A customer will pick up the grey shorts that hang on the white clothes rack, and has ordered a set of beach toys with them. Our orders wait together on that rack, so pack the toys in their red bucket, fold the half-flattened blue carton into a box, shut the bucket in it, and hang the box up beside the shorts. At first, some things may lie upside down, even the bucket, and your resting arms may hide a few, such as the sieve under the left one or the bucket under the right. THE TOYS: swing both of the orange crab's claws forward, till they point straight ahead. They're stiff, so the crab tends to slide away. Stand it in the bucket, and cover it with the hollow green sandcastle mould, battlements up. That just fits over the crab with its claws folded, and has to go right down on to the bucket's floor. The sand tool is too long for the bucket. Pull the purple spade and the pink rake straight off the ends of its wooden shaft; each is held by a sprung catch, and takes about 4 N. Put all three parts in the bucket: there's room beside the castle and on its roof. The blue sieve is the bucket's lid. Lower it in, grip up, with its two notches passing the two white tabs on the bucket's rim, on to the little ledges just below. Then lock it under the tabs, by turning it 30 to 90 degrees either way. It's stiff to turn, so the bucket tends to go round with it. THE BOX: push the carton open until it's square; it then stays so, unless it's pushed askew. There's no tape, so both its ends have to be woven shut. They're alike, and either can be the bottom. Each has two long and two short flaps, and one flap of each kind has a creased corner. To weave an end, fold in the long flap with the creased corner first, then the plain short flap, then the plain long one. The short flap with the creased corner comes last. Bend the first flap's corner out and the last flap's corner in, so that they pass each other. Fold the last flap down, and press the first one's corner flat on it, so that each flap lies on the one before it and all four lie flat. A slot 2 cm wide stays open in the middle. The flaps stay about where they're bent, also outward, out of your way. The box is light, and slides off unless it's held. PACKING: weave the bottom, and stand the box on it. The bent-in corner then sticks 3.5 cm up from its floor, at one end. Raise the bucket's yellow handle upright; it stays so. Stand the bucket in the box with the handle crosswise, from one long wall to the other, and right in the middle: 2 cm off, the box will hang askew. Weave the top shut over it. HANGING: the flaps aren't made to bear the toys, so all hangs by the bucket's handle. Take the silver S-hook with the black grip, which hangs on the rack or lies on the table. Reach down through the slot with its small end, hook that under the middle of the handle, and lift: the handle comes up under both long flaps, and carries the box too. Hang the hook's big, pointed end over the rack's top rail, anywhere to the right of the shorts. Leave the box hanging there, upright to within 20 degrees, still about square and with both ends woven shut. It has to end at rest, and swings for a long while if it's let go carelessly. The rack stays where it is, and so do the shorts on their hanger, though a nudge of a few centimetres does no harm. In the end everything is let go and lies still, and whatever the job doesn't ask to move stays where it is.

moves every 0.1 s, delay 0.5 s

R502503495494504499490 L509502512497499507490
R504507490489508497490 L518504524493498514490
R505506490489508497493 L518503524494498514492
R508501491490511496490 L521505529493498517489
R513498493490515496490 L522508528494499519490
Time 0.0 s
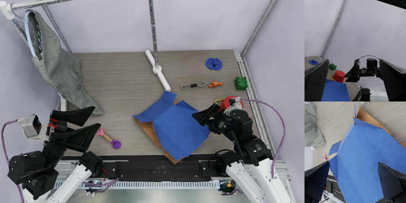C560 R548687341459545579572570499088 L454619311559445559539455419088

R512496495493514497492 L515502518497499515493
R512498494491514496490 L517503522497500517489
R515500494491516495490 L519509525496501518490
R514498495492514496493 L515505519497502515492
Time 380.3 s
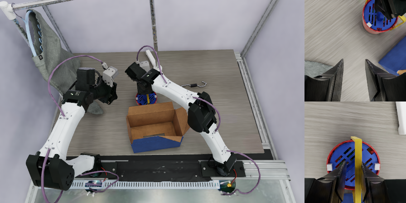C560 R486709391494581558599498512024 L450686371544565562582499443035

R497495497500498503500
R497495497500498502500
R497495497500498503500
R497495497500498503500
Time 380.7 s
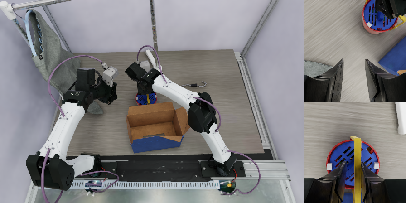C560 R486709391494581558599498512024 L450686371544565562582499443035

R497495497500498503500
R497495497500498503500
R497495497500498503500
R497495498
R496495499
R497498500
R498501500
R498501500
R498501500
R498501500500500500476
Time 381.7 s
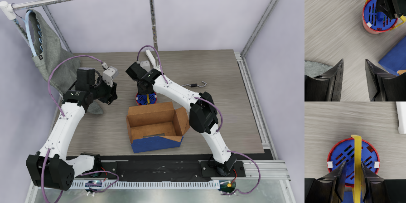C560 R486707390492581558599500513024 L450686371544565562582499443035

R498501500500500500476
R498501500500500500484
R498501500500500500491
R498501500500500500491
R498501500500500500491
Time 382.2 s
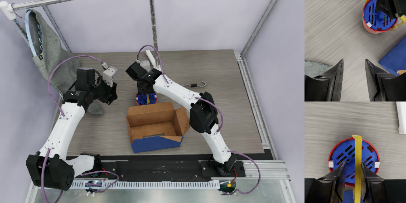C560 R486707390492581558599500514020 L450686371544565562582499443035

R498501500
hold
hold
hold
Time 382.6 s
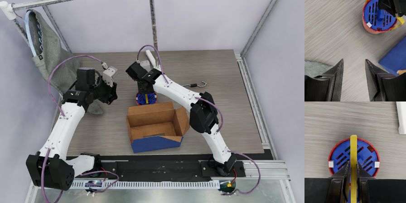C560 R486707390492581558599500514010 L450686371544565562582499443035

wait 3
R501501502
R501500502
R501501502
R505480502503500502491
R509459502505499503491
R511441502508499506491
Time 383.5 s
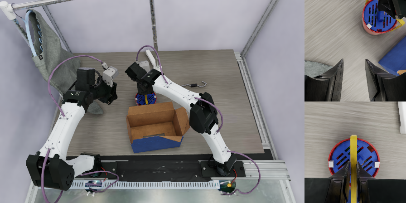C560 R485707389491581558599500514010 L450686371544565562582499443035

R512424502511500508491
R506410503514496514491
R504423503513496513491
R500424505514493514491
R502430505514490513491
R503429507516488512491
R506417508519486514491
